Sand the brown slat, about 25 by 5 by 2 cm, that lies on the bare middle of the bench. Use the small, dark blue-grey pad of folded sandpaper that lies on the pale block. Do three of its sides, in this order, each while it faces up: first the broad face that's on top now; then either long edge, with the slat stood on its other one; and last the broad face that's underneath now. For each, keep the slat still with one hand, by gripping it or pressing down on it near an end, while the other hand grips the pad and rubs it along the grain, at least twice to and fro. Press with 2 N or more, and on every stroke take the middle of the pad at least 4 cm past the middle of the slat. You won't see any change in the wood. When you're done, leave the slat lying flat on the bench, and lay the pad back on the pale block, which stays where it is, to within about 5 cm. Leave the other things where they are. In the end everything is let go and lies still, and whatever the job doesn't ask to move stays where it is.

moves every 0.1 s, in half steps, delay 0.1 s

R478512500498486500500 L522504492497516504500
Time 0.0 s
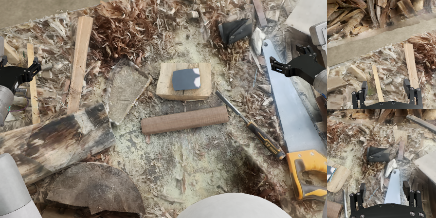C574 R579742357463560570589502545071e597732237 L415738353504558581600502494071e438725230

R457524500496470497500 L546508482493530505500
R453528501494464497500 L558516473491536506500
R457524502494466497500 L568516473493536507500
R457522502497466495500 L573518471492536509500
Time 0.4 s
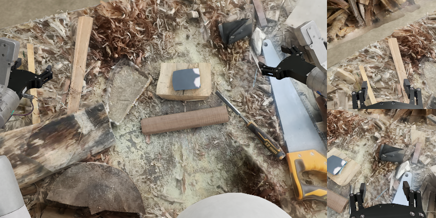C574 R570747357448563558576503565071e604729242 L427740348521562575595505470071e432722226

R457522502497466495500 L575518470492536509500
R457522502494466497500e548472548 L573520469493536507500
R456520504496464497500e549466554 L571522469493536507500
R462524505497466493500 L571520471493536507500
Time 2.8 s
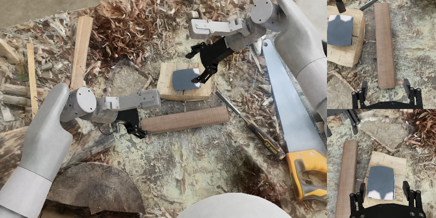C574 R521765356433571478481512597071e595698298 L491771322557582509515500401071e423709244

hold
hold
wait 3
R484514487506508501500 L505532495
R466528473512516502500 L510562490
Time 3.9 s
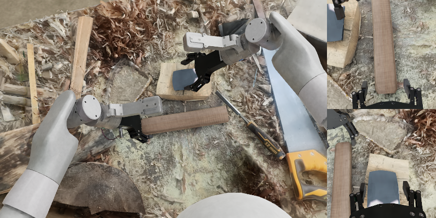C574 R517773353432572488489506599071e600702293 L493783321557582509515501401071e426712244

R498518498e495494507 L500518498e498494508
R500514498e496490509 L496512499
R504504503 L498506500
R504500503
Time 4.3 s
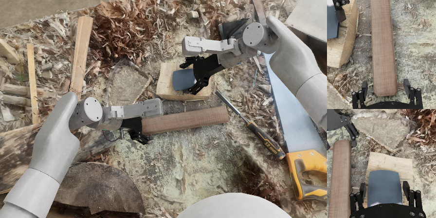C574 R517776352432572487489507599071e599702294 L493786321557582509515500401071e426712245

hold
hold
hold
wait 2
R500500500500500500460 L500500500500500500460
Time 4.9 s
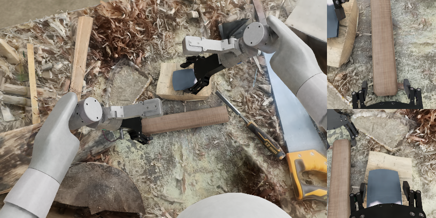C574 R517776353432572488489507599071e600702294 L493786321557582509515500401071e426712245

R500500500500500500460 L500500500500500500460
R500500500500498500460 L500500500500500500460
R500500500500498500460 L500500500500500500460
R500500500500500500460 L500500500500500500460
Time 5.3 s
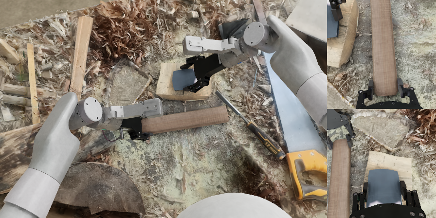C574 R517776353432572487489507599060e600702294 L493786321557582509515500401047e426712245

L500500500500500500460
R498486500 L501496496
R500474500 L502490492500496500490
R501470482502516500490 L503486482500490500490
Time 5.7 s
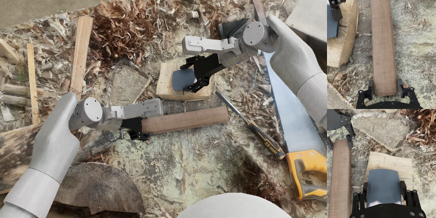C574 R517774352432572487489507599060e601702293 L493785320557582509516500401047e425712244

R503474464504532499490 L507484473500486500490
R509492441502534498490 L511488455500482500490
R511500435502534498490 L515492446500476498490
R509508434502536498490 L516496436498474498490
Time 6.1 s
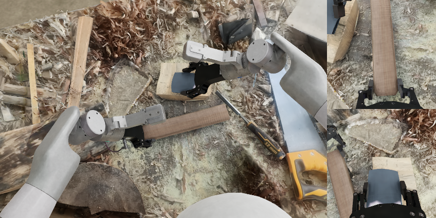C574 R517769345432573508515503599060e615705282 L494783313554582518530501405047e422713233

R507510432502536498490 L519498432498472498490
R507514430502534498490 L521500433498474498490
R505514432502534500490 L521502435498474500490
R503516431500536500490 L517504446498478500490
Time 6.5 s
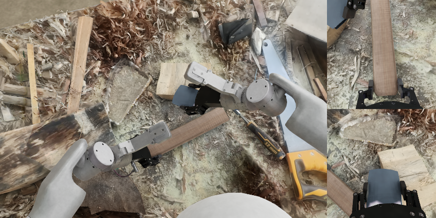C574 R519770336437573527539499592060e622710269 L497783303550582528547501412047e421715220

R501518431500536500490 L515506452498482498490
R497518430500534500490 L510508467498488498490
R499520433500536500490 L508508477498494500490
R496520434502536502490e463546395 L504504489500498500514
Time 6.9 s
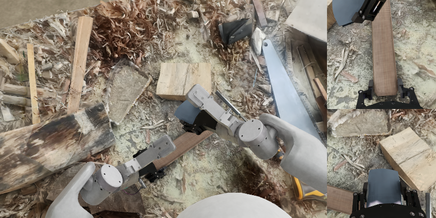C574 R521773325449573546562494578060e622717253 L499784295547582533557500418047e423716210

R497524432500536502490e456542392 L503502494500500500508
R496530434495522503490 L502502500511500484506
R495530440495506503490 L502502500523500468500
R501528462 L489514492512498482460
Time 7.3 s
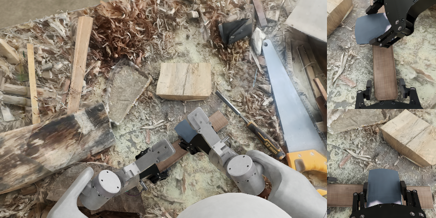C574 R521778314458572556576494564060e617723236 L502784295555574538557501418055e423716207

R501524474 L489512492500498498460
R504520489 L498502500500500500460
R503516494 L498502500500500500460
R503512494 L498502500500500500460
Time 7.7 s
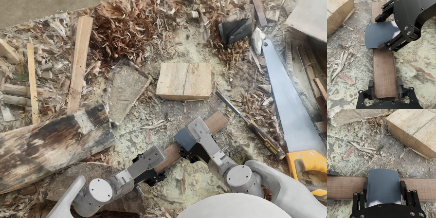C574 R520781310458572556577495564060e617723233 L501785294558571541557500418047e422715203

R503510494
R503510494
R503510494
R503510496
R503510496
R503510494
R503510494
R503510494
R503510494
R503510494
R503510494
R503510494
R478508479
R452508464
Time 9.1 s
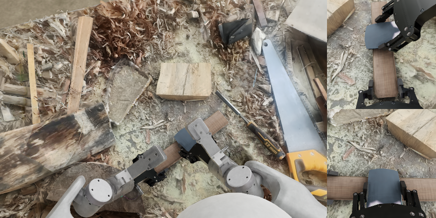C574 R520781310459571557577494564060e616723233 L501785294558571541557500418047e422715203

R432508450
R433508444493496503490
R441508448496496501490
R482508478
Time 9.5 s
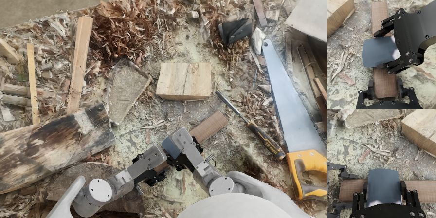C574 R511781304460571558577492563060e610726231 L501785294558571541557500418047e422715203

R518508501494496501490
R550508526
R569506544e540480504
R576506551503504496490e538478503
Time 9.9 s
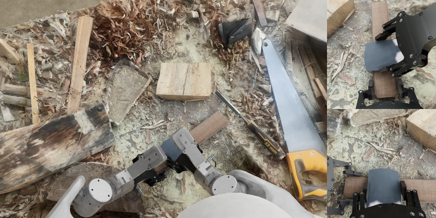C574 R512781304456572554575497566060e612725232 L501785294558570541557500418047e422715203

R576508549503504494490
R576508547501502494490
R576506549501502494490
R572506549503502494490
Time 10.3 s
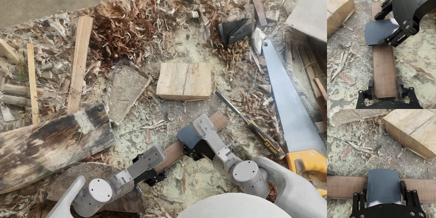C574 R524781312456571554575497566060e620721234 L501785294558570541557500418047e422715203

R569508546503504494490
R526508515501504494490e499500494
R488508488
R456506465
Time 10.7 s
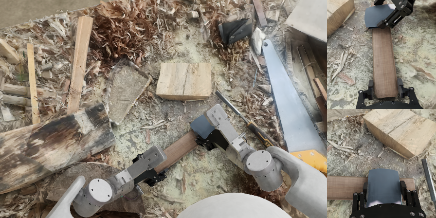C574 R532781318459571557576493564060e623719235 L501785294558570541557500418047e422715203

R435506449
R425508437493496505490
R425508437493496505490
R427508437493496503490
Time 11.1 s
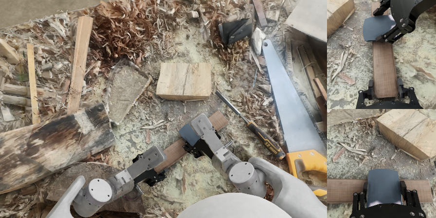C574 R522781313460571558577491563060e616723231 L501785294558570541557500418047e422715203

R431510438493496503490
R439510445495498503490
R444508451e457516471
R482508476494498501490e485504483
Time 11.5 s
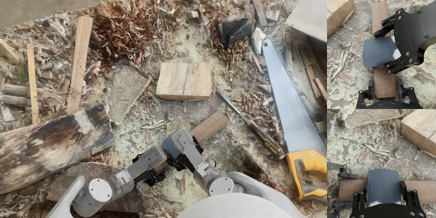C574 R511781304460571558577492563060e609727229 L501785294558570541557500418047e422715203

R518508501494498501490
R550506528
R567506544
R576506551
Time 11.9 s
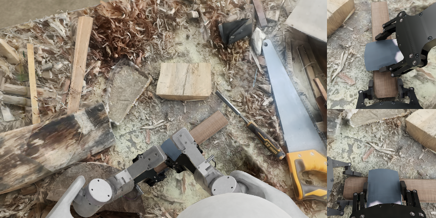C574 R512781304456572554576497565060e610726228 L501785294558570541557500418047e422715203

R578506552
R578506552
R576506551
R572506549501502494490e527482505
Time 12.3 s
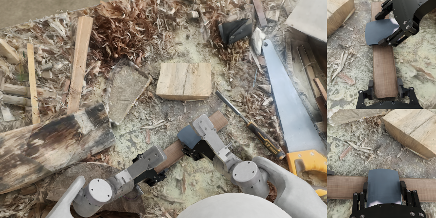C574 R524781312456571554576497565060e618722231 L501785294558570541557500418047e422715203

R569506546501502494490e524484503
R526508513
R485508485
R454506463
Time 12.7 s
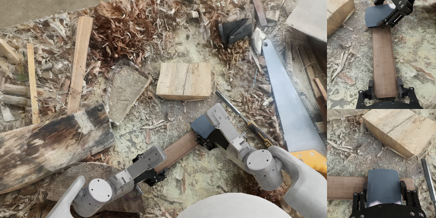C574 R532781319460572557577492564060e620721231 L501785294558570541557500418047e422715203

R433506446
R426508439495496505490
R428508439495498503490
R428508439493498503490
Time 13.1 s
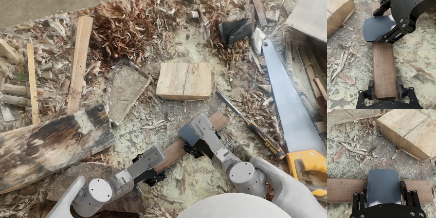C574 R522781312460571558577491563060e614724229 L501785294558570541557500418047e422715203

R430508440493496503490
R439510445493496503490
R445510449494498501490e457512471
R484508479e483504480
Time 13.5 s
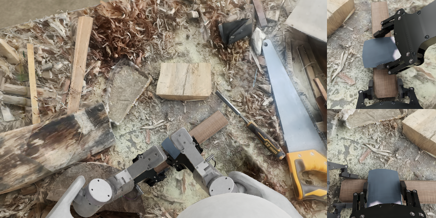C574 R510781304459571558577492564060e607727226 L501785294558570541557500418047e422715203

R518508501495498503490
R552506528
R569506544
R574506549501502494490
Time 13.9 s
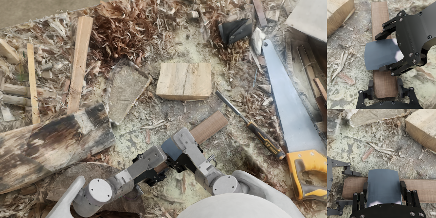C574 R513781305456571554576497565060e609726225 L501785294558570541557500418047e422715203

R576506551501502494490
R577506554503504494490
R577504554503504494490
R571506546501502494490
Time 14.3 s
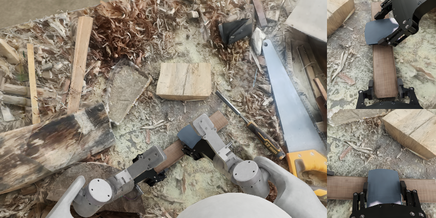C574 R524781313456571554576497565060e616723228 L501785294558570541557500418047e422715203

R567508544501502494490e523486507
R517496538e488510510
R471486535501504496490
R445478534
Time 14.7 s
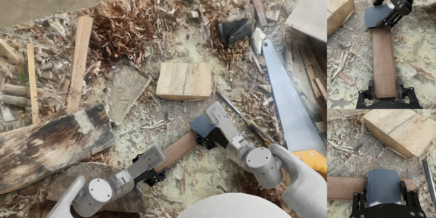C574 R531781320458573554576495565060e618722231 L501785294558570541557500418047e422715203

R450478527
R459484523
R462490519
R464492516
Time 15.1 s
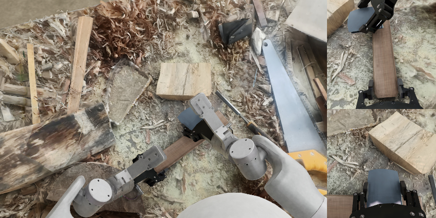C574 R522779324459573555576495564060e610727235 L501785294558570541557500418047e422715203

R471492513
R477494512
R482496511
R484496509
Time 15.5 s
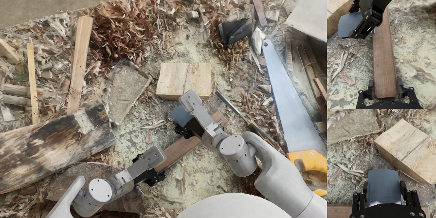C574 R517779326459573555576495564060e605729237 L501785294558570541557500418047e422715203

R486494508
R486494508
R486496508
R488496508
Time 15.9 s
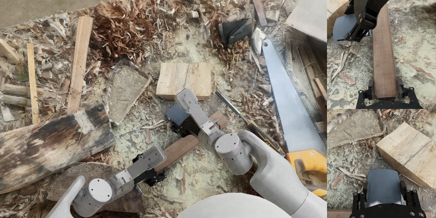C574 R514778327459573555576495564060e603730239 L501785294558570541557500418047e422715203

R493496505
R497496504
R497496504
R499496504
R500496502
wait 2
R489504502 L500496498507500505490
R479512502 L500490498516500511490
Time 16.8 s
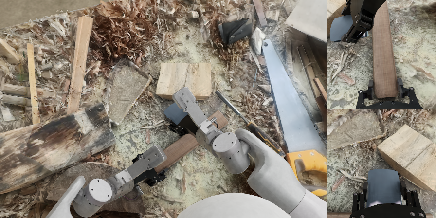C574 R513778328459572555576495564060e601730239 L501785294557571541557501418047e422714203

R484518499 L503486494536500525490
R494520501 L508484491552500537490
R503520494 L516484483556500539490
R504516489 L520486479556502539490
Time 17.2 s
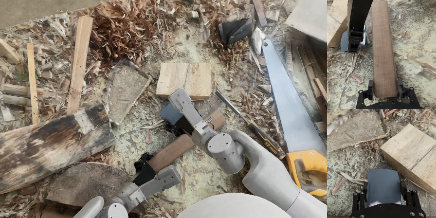C574 R511781328459572556577495564060e600731239 L499783294540566563553539425047e423713197

R512512480 L527490479547502531490
R517510475 L528494481540502526490
R519504473 L523494488526502515490
R519502473 L520496490513502505490
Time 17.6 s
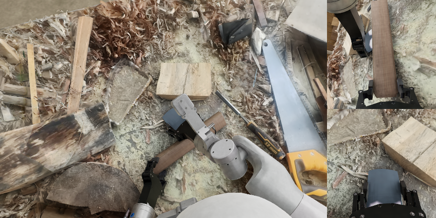C574 R513783324458572555576495564060e602730237 L501782291525550583538574444047e427715192

R516498481 L513492498506502501514
R513496486 L509490504501502496508
R511490488 L507488505479502482515
R511488486 L506492503459500468509
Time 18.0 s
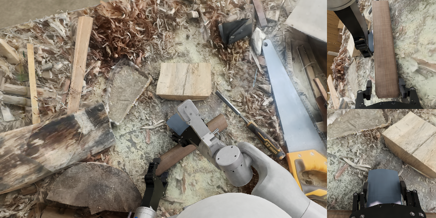C574 R515782321458572555576495564060e605729234 L501782291526549583537575445055e428716192

R511488486 L508494500453500460510
R513490486 L511494498449500458506
R513494486 L510492500449500458479
R511498486 L511488504453500460477
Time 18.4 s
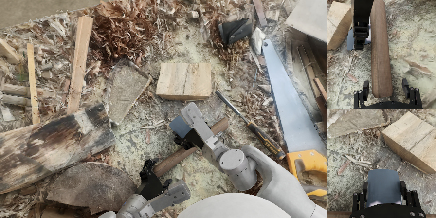C574 R517779318458572556576495564060e607728232 L502784288542568560553535423061e423713195

R505492495 L511488508462500466460e503510517
R497484504 L509488508469500472460e507512516
R492458511 L509488508485498483466
R488434512 L506490509501500494483
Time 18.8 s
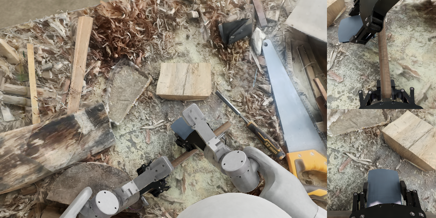C574 R518777317459573555576495564060e608727231 L503784287556572540558500418017e423714198

R503446482 L509492506506500499483
R522470451 L509494504508500502483
R536508430 L510494502506500499490
R538526428 L510494502
